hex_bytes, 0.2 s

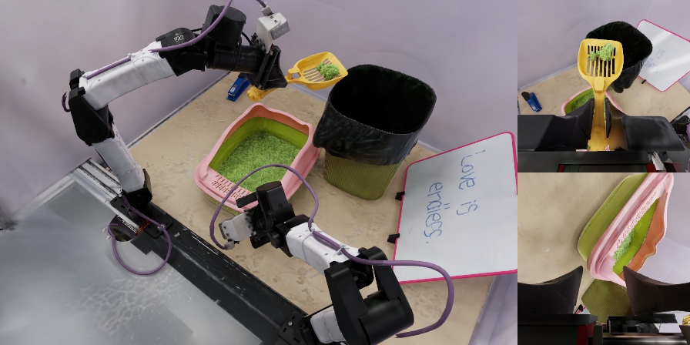R 17 839 565, -35 68 64, -33 -73 60, 79. L 52 553 738, 86 38 35, 39 -2 -92, 22. Camera 938, 0 78 63, 100 0 0

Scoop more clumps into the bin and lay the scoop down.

8037FC7FC7EF8008001F28517B392B79E804834FFA
